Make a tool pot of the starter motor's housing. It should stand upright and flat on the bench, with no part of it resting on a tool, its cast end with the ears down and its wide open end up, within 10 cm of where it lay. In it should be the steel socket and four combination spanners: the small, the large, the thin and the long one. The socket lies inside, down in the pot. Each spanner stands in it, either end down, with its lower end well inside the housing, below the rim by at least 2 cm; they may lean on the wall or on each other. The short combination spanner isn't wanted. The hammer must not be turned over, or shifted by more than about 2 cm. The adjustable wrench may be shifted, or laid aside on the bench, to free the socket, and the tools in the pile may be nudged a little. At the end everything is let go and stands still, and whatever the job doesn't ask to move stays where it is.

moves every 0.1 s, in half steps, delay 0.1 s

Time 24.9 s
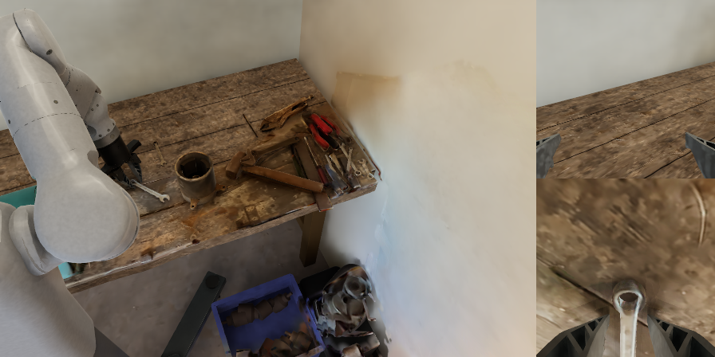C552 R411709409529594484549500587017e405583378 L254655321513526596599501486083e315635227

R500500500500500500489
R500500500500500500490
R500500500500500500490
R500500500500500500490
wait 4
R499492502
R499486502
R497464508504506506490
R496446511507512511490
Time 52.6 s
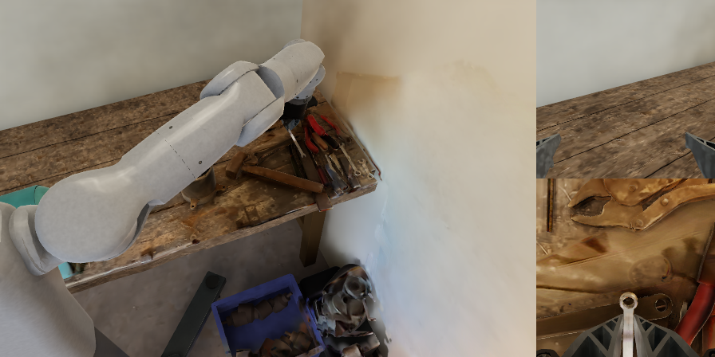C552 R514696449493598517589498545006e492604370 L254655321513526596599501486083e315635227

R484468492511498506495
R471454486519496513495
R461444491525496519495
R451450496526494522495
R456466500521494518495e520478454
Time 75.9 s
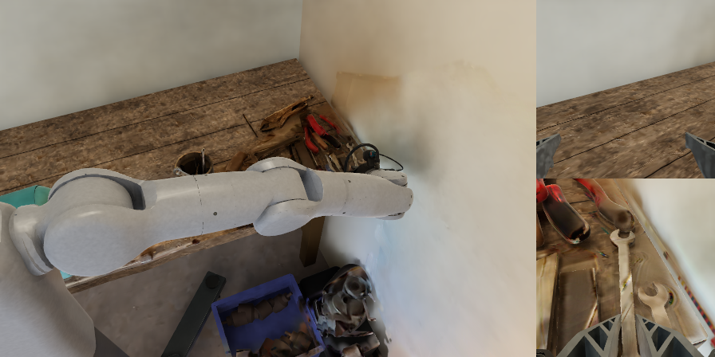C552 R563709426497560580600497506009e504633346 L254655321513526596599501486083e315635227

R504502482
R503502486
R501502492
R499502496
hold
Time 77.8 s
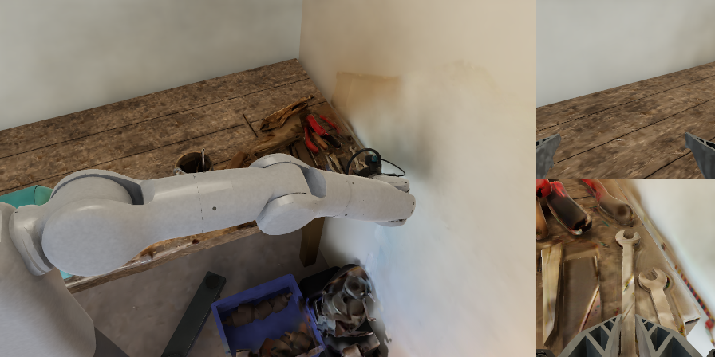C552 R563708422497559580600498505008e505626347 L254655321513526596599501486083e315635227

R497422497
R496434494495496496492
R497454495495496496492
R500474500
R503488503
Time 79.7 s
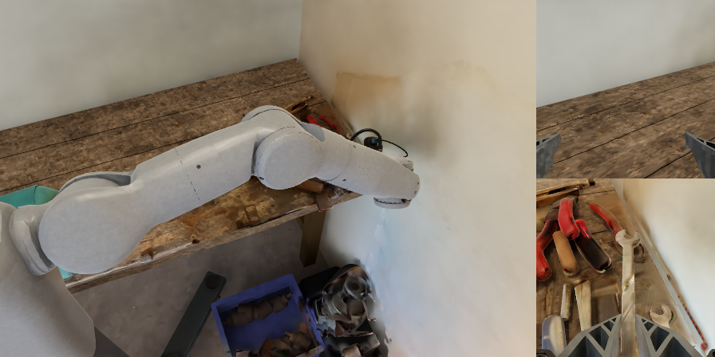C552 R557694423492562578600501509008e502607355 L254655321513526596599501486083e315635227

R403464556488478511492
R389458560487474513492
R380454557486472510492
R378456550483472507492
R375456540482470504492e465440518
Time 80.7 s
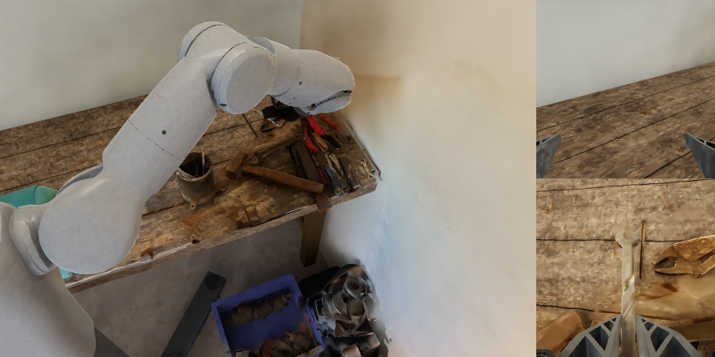C552 R495675440454581537582522553008e481580368 L254655321513526596599501486083e315635227

R374454479474460483492
R378454467474458477492e409436507
R386450457474454470492e399436498
R391444453475452466492
R409446444477450456492
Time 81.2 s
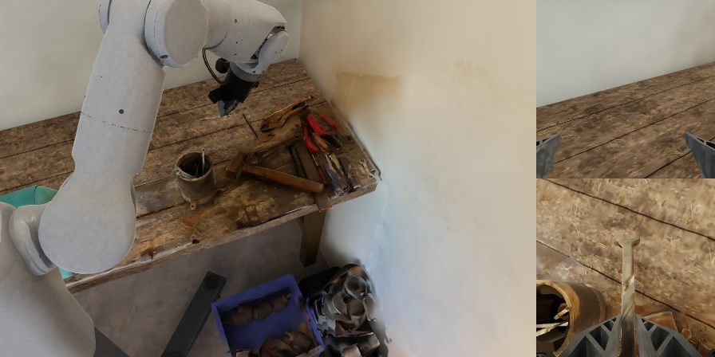C552 R469665431464593502564523573008e459566370 L254655321513526596599501486083e315635227

R422448438477448450492
R437452437481448443492
R448458440485448438492
R461468447491450434492e360488434
R469480454495450433492e372498427
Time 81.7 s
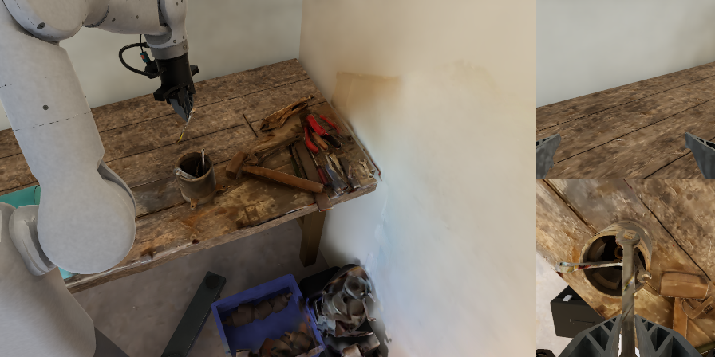C552 R453654415518596479535514593008e424557363 L254655321513526596599501486083e315635227

R476492465500458443492
R486502474502464450492
R494502481502476463492e465504467
R496504488502484475492e501492485
R495502496502494494492
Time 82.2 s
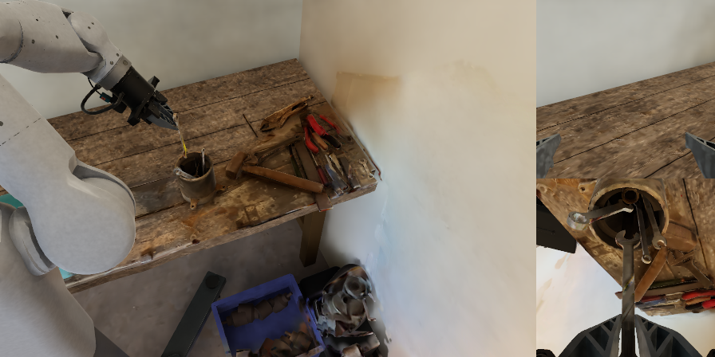C552 R449653408564577493507503600008e403559350 L254655321513526596599501486083e315635227

hold
hold
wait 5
R501512498
R501524498
R497550495499500502492e532498532
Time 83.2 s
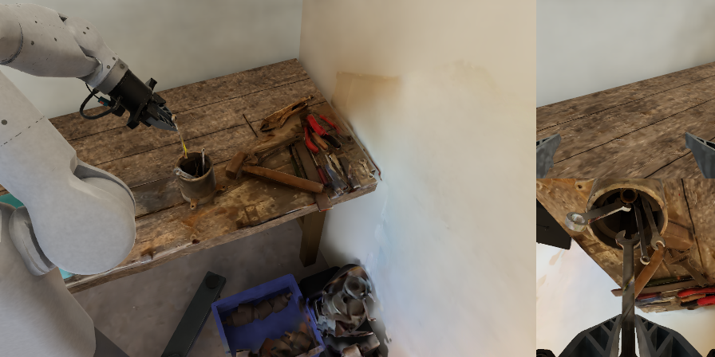C552 R449655408564577494507502600008e405558352 L254655321513526596599501486083e315635227

R496568492501498503492e540500545
R491572490
R487566489
R487554496
R488546498e519516538
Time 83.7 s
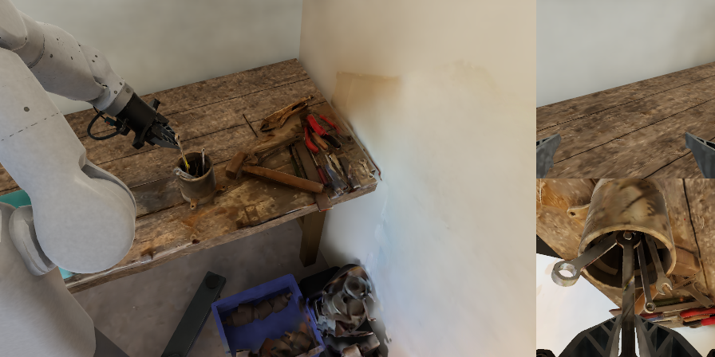C552 R447670407563577495506502600008e409561360 L254655321513526596599501486083e315635227

R494540500e524514535
R494540498
R496530499
R498520499
R498510499
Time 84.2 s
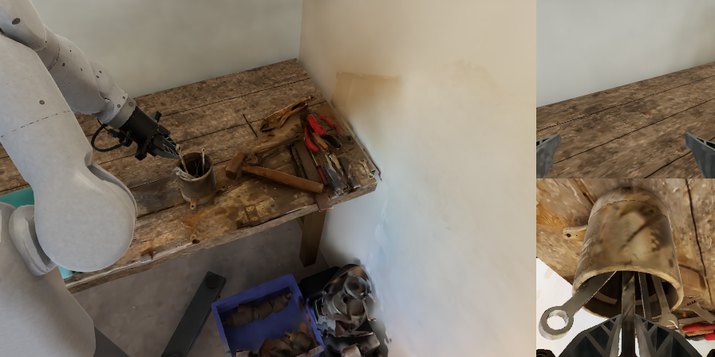C552 R447678407563577495506502600008e411564365 L254655321513526596599501486083e315635227

R498506499
R497504501
hold
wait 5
R500500500500500500520
R500500500500500500521
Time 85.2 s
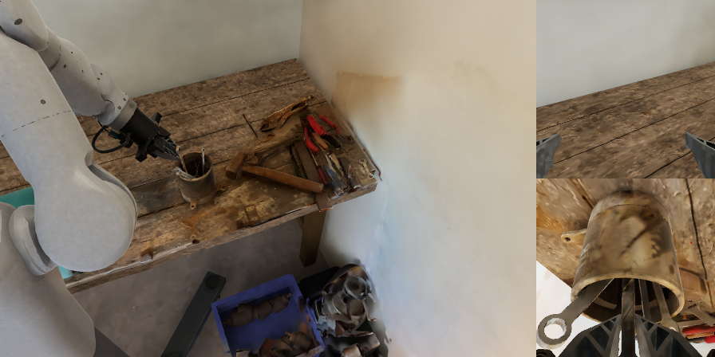C552 R446678407563577495506502600012e411564366 L254655321513526596599501486083e315635227

R496494499500500500515
R494490500
R487474502501502504500
R482462504502502507500e522472480
R476444509506504519500e543454466
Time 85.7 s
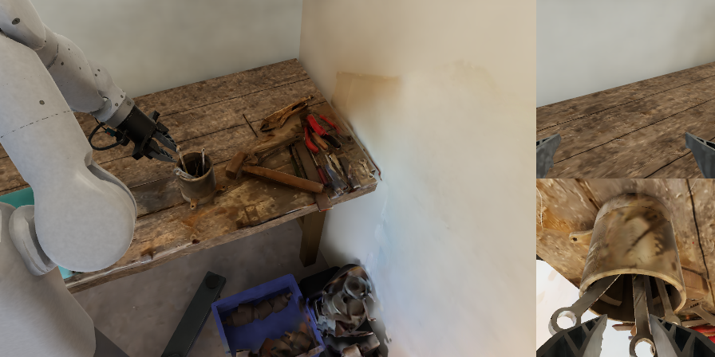C552 R444674406561579494507502600027e414561363 L254655321513526596599501486083e315635227

R473434506506508532500
R482434504507510536500
R488440504509510537500
R493456502507508528500
R496470501504506518500
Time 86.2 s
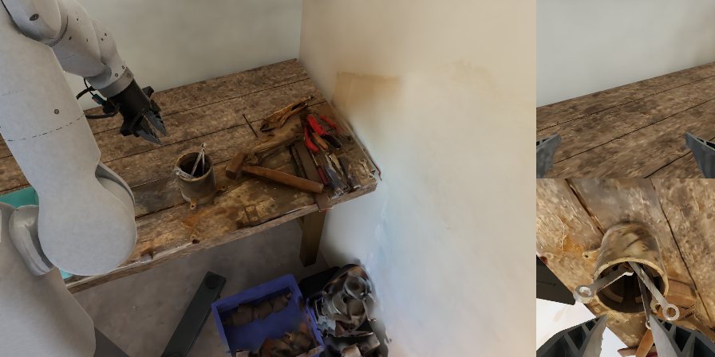C552 R439660408536593495514500599027e426551354 L254655321513526596599501486083e315635227

R499486497501502509500
R501496498
hold
hold
hold
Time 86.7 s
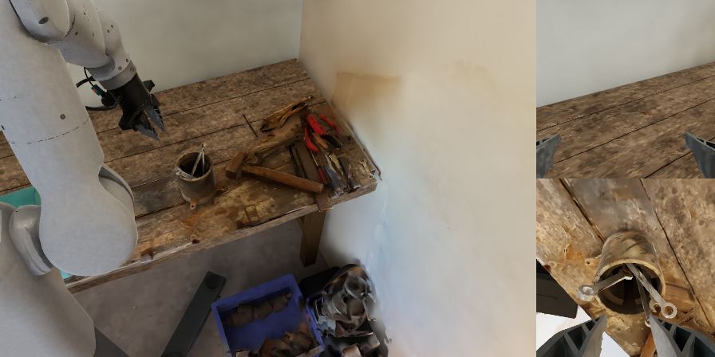C552 R439659408533594495515500599027e430549351 L254655321513526596599501486083e315635227

hold
hold
hold
hold
hold
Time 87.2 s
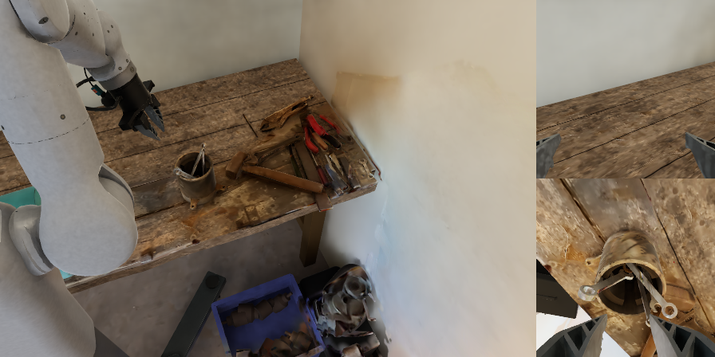C552 R439659407532594495515500599027e430549351 L254655321513526596599501486083e315635227

hold
hold
hold
hold
hold
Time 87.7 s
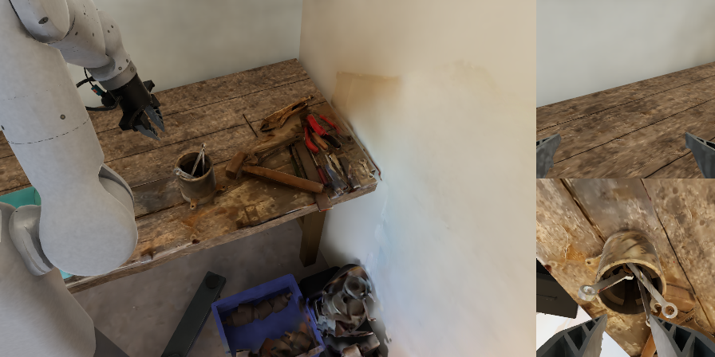C552 R439659407532594495515500599027e430549351 L254655321513526596599501486083e315635227

done
